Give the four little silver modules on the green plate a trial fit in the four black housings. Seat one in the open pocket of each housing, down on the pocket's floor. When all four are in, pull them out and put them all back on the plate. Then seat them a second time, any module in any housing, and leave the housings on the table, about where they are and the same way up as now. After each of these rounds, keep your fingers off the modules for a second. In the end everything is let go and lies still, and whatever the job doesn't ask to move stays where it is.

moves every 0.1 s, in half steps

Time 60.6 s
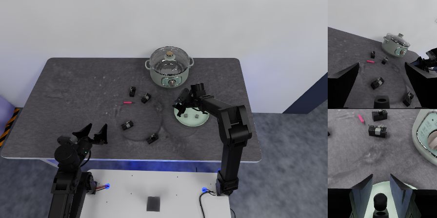C559 R513717389434567535546500589031 L428679340532513594588460476088

R567496463497488492500
R567498463496488494500
R567498463496488494500
R565498463496488494500
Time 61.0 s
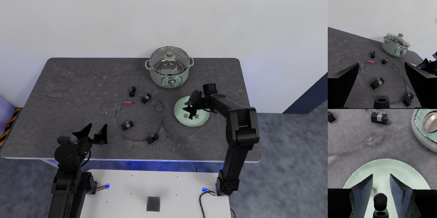C559 R528716383436571529541499591031 L428679340532513594588460476088

R564498460494486493500
R564500460494486493500
R558500464496488494500
R538496474499490497500
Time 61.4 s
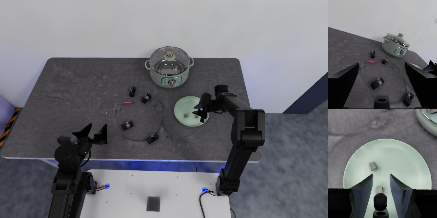C559 R540718378438575523535501594031 L428679340532513594588460476088

R529498479499492497500
R527498480498492499500
R527498480498494499500
R522500482
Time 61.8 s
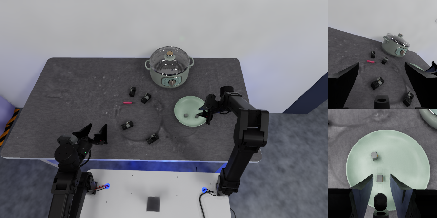C559 R546718375439576521532500595031 L428679340532513594588460476088

R515500484497496501500
R509502486497496501500
R508506486496496500500
R506508489
